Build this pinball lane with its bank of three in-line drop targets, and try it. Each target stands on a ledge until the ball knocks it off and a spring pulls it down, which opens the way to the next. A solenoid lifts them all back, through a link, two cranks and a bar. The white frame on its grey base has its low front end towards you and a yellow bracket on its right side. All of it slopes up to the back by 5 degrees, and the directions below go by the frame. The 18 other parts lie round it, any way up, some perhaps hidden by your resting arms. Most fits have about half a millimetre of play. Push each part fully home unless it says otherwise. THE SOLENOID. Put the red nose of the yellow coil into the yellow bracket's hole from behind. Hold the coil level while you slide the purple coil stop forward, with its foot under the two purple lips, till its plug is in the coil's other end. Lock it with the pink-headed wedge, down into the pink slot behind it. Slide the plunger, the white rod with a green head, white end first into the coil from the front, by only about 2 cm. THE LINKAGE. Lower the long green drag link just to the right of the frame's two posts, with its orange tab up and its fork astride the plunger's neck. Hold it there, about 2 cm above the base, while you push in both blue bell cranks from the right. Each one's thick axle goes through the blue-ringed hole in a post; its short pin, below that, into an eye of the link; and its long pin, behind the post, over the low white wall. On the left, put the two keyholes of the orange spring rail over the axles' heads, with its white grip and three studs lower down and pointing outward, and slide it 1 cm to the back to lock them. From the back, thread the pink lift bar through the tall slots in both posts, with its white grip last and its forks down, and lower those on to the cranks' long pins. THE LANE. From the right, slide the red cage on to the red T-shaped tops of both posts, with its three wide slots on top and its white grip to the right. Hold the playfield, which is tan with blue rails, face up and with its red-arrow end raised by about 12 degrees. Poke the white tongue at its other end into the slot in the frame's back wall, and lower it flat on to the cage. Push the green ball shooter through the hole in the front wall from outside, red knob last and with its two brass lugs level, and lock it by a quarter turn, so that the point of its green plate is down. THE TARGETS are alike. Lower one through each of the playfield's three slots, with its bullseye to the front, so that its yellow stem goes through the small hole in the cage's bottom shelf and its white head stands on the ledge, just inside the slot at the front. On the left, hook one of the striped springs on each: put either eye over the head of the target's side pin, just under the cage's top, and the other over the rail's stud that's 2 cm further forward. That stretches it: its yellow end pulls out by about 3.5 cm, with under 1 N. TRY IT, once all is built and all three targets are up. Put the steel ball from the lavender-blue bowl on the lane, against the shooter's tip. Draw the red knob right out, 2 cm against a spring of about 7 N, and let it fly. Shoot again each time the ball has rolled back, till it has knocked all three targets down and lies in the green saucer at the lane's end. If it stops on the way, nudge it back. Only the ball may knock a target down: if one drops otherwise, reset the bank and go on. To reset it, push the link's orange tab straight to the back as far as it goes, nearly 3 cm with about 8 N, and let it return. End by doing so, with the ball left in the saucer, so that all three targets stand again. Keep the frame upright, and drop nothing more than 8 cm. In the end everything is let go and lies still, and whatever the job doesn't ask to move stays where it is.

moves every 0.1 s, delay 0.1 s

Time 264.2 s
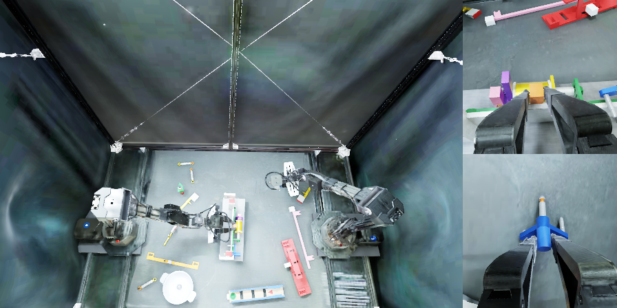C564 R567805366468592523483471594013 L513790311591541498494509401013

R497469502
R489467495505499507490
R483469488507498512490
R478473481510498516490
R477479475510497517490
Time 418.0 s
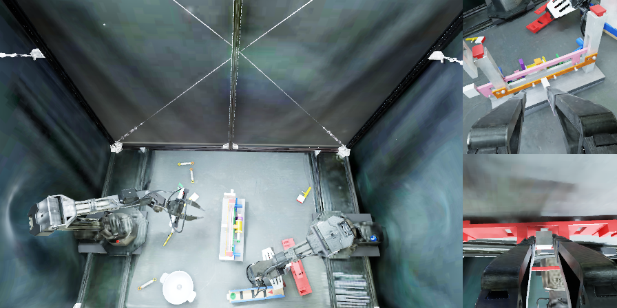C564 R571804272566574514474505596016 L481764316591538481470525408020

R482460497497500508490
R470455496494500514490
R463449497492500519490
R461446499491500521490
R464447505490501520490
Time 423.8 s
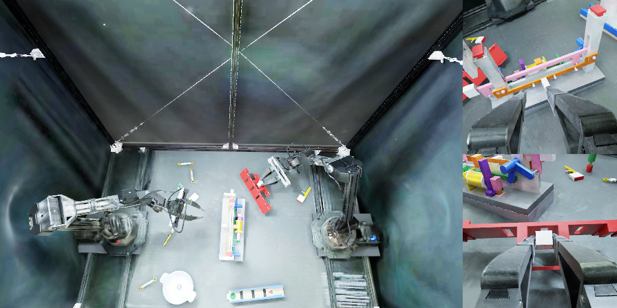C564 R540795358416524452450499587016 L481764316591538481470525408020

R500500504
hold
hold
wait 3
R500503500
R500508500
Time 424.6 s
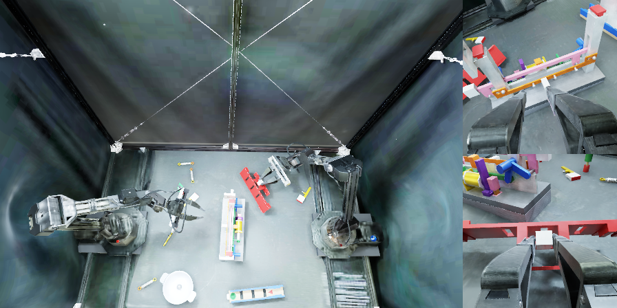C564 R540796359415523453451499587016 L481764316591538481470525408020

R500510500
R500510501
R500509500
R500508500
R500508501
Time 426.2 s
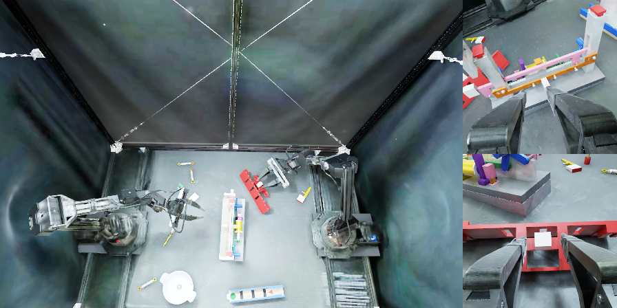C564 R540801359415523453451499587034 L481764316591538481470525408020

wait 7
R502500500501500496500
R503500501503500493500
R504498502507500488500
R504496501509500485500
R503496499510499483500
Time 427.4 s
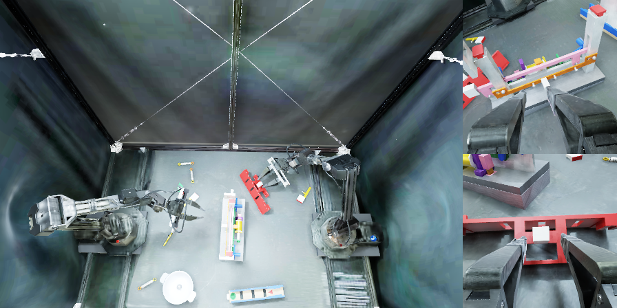C564 R542802361418536455452500588034 L481764316591538481470525408020

R501498496510499481500
R498498495511498481500
R498498495511498481500
R499498496511498481500
R499498498512499481500
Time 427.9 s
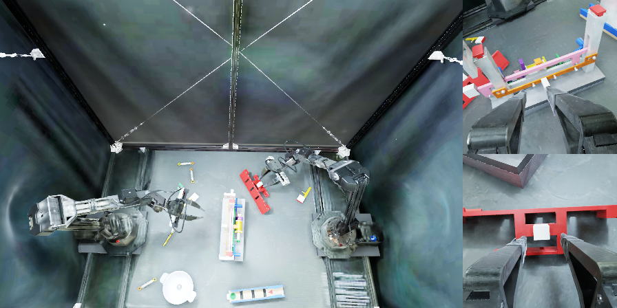C564 R543803361431561461452502588034 L481764316591538481470525408020

R498497500512499482500
R496496501512498484500
R495497501511498486500
R495497501510498488500
R494497503508499492500
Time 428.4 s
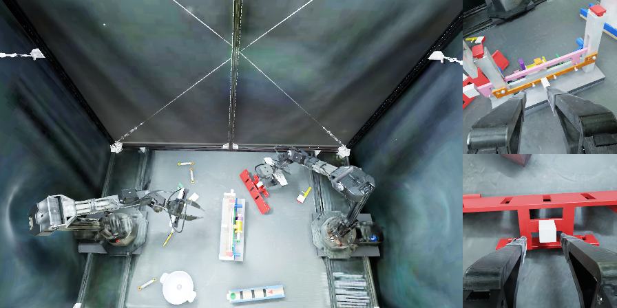C564 R544804360451582470452504588034 L481764316591538481470525408020

R494497503507499494500
R494496503505499497500
R494494503504499499500
R495494502
R495494502
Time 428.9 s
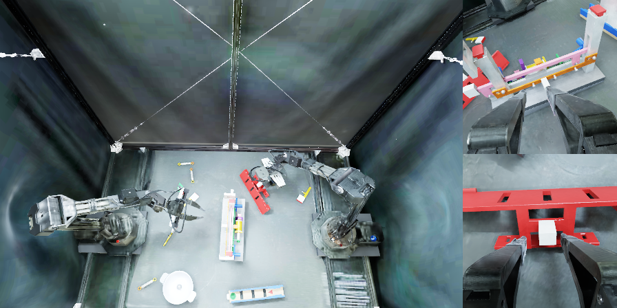C564 R545805360459587474451503587034 L481764316591538481470525408020

R494494502
R494494502
R494493502
R494493502
R494493502
R494494501
R494493502
R495495501
R497498501
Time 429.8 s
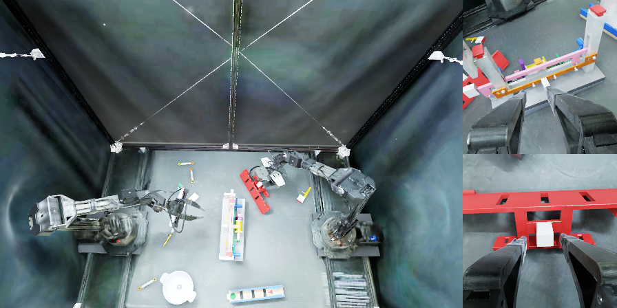C564 R544804360458587475451502587034 L481764316591538481470525408020

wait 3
R499499499
R499499498
R498499499
hold
hold
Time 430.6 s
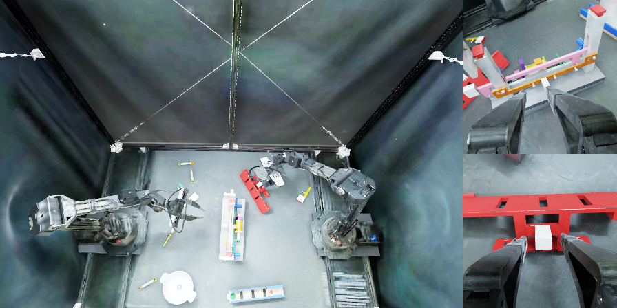C564 R543803360458587475451501587034 L481764316591538481470525408020

hold
R500500500500500500466
R500500500500500500466
R500500500500500500480
R500500500500500500486
R500500500500500500486
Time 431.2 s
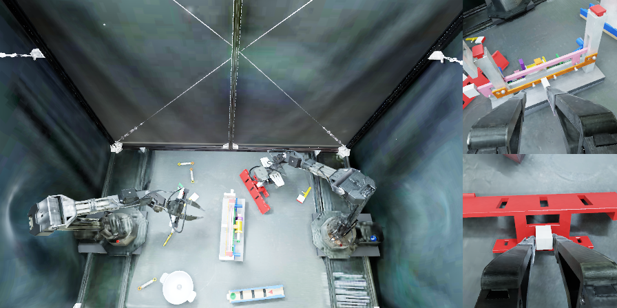C564 R543803360458587476451501587016 L481764316591538481470525408020

R500500500500500500486
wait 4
R500493500
R500486500
R500475501500501500490
R500469502499503500490
R499473507498510500490
R499481511497517501490
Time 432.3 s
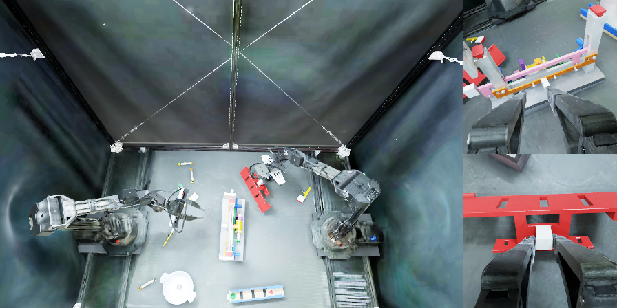C564 R542795360457587476454502589016 L481764316591538481470525408020

R500487515497521501490
R501490517496522501490
R502492517495523501490
R503492517495523502490
R503492517495523502490
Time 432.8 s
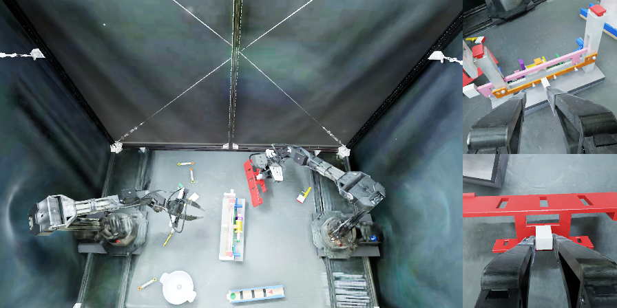C564 R541790365450585484483508598016 L481764316591538481470525408020

R504492517495523502490
R504493515494522503490
R505493515494522503490
R506494515493523503490
R506494515493522503490
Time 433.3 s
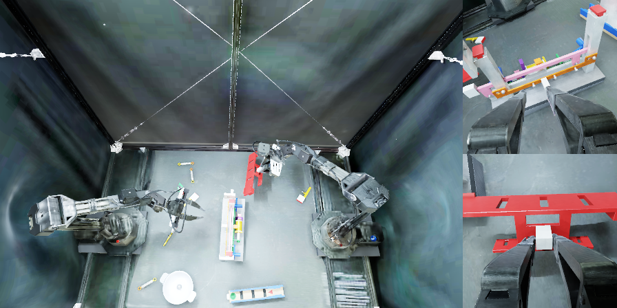C564 R540785372443582496520518596016 L481764316591538481470525408020

R507494515493522504490
R507493515493522504490
R505495514496522504490
R502496514498521504490
R494498510505520505490
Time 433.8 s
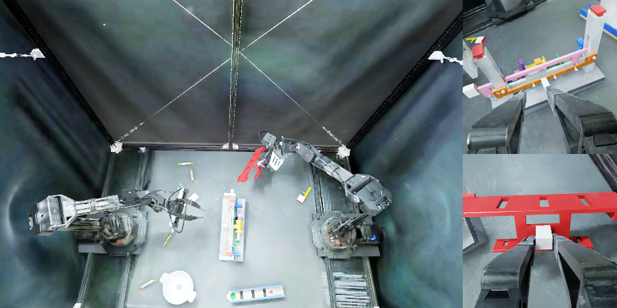C564 R540781378439579508546527585016 L481764316591538481470525408020

R488500506510519505490
R483498501513516506490
R484496500514515507490
R488492499515515508490
R490488498515515510490
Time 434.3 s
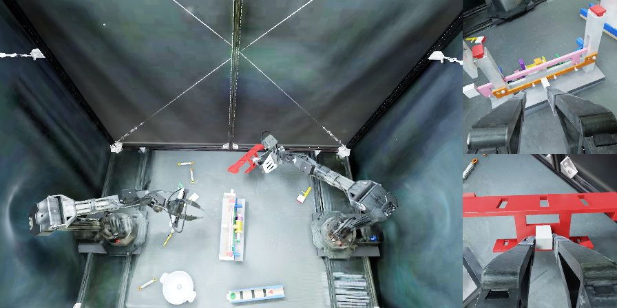C564 R534778381436568536565522573016 L481764316591538481470525408020

R492484496515513511490
R495482495514512512490
R498479493514512514490
R499478490513511515490
R501475488514509516490
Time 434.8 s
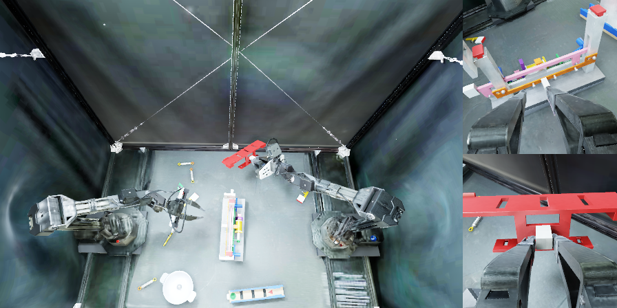C564 R529769379434545560574524563016 L481764316591538481470525408020

R502474486514507516490
R505472484513506516490
R506472482513505517490
R508472480512504518490
R510471478512503518490
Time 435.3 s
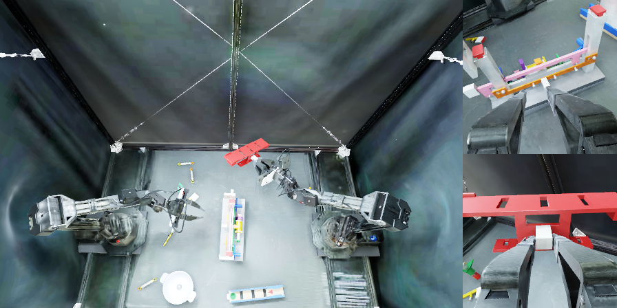C564 R529755372433514573572535559016 L481764316591538481470525408020

R512471476512502518490
R514471475512501518490
R516472474511500518490
R517473473511499518490
R519474471511498519490
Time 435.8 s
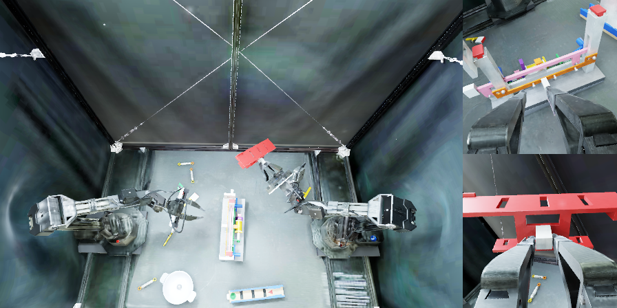C564 R535739362436482575561548563016 L481764316591538481470525408020

R521475471511497519490
R523476470510496518490
R524477470510496518490
R507495470510493505490
R490514471510491492490
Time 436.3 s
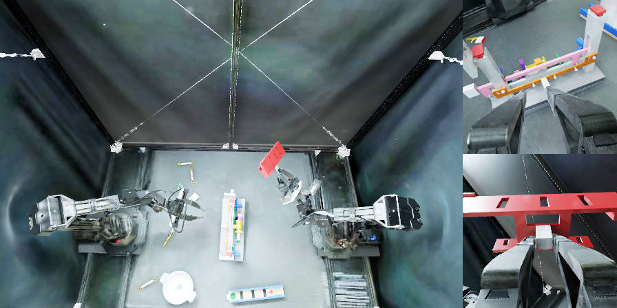C564 R545725350443454568541556572016 L481764316591538481470525408020

R478527472510489484490
R474534472510489480490
R481529480507492484490
R483531478507492484490
R482534475509490482490
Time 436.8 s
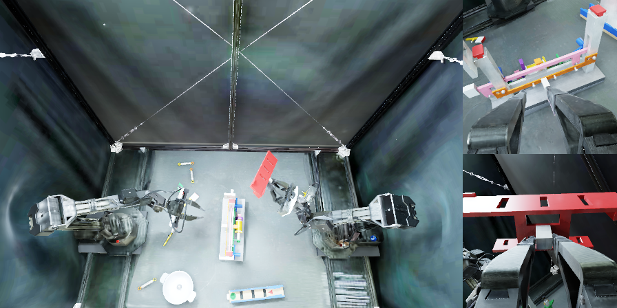C564 R538732340429456555538542583016 L481764316591538481470525408020

R485530479508492484490
R487532479508491484490
R487536475509490483490
R489532478508492486490
R491533477508491485490
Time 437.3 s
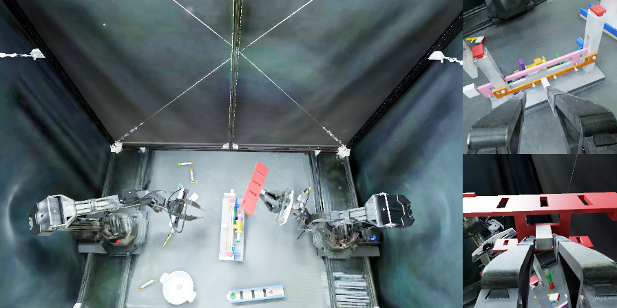C564 R532742330415466541533526591016 L481764316591538481470525408020

R491537474509490484490
R493533478508491486490
R495535476508491485490
R497538474509489484490
R498534478507491487490
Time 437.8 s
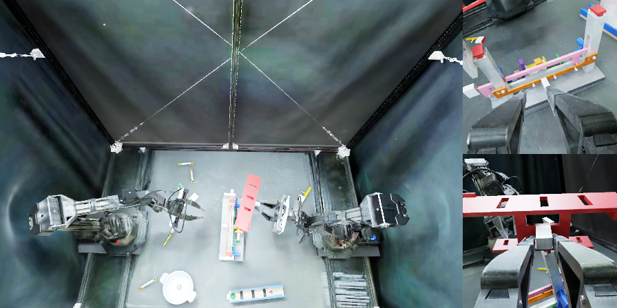C564 R528752321406478527525511596016 L481764316591538481470525408020

R500532480507492488490
R501531480507492488490
R502527483506493489490
R503526486505494490490
R504525487505494491490
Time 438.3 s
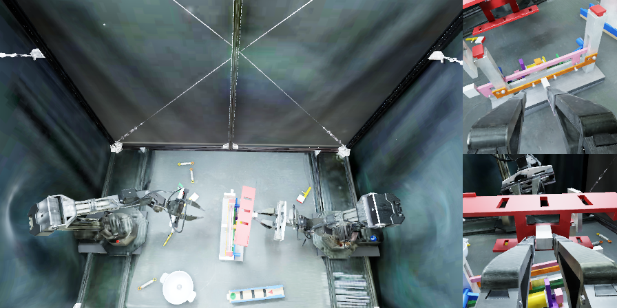C564 R527761313402488515515500599016 L481764316591538481470525408020

R504523488505495492490
R504521489504495493490
R504520490504495493490
R505519492504496494490
R505516495503498495490
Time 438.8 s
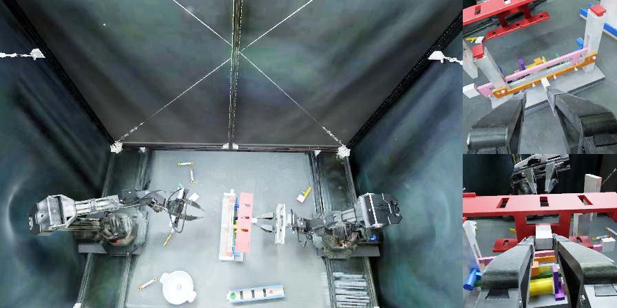C564 R527767309400494508508495600016 L481764316591538481470525408020

R505515495502498495490
R505515494502497495490
R505516494503497495490
R505516494503497494490
R505514495503498495490
